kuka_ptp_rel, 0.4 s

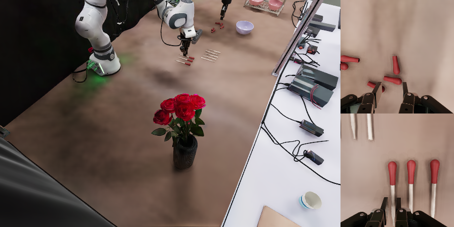R joints 23 24 19 -132 -21 155 57, 377 -154 28, 4 1 -100, 6 -100 -1, 16. L joints 49 26 -67 -140 39 144 124, 439 359 68, -2 -1 -100, -12 99 -1, 37. Camera 847 -1140 869, -29 48 -83, 86 51 0

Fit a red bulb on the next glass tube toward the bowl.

R: PTP_REL {A1 -0.15, A2 -0.03, A3 0.20, A4 0.24, A5 0.61, A6 -0.68, A7 -0.87}
R: GRIP(21.1)
L: PTP_REL {A1 -0.65, A2 -0.50, A3 0.61, A4 -0.07, A5 -0.55, A6 0.47, A7 0.11}
L: GRIP(36.6)
